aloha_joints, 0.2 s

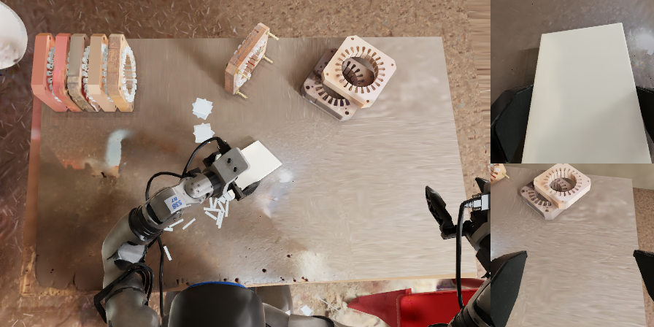R joints 38 -94 -95 12 45 74 64, 232 -366 244, 79 13 -60, 16 -99 -1, 82. L joints -56 29 -31 -15 -53 70 3, 309 -44 17, 41 -67 -61, -84 -54 2, 76. Camera 146 -3 860, 20 -5 -98, -1 -100 5
[-0.972, 0.505, -0.535, -0.260, -0.918, 1.224, 0.056, 0.93, 0.664, -1.647, -1.651, 0.215, 0.785, 1.292, 1.124, 1.00]

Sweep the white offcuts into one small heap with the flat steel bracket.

[-0.911, 0.537, -0.485, -0.335, -0.958, 1.284, 0.108, 0.75, 0.664, -1.647, -1.651, 0.215, 0.785, 1.292, 1.124, 1.00]
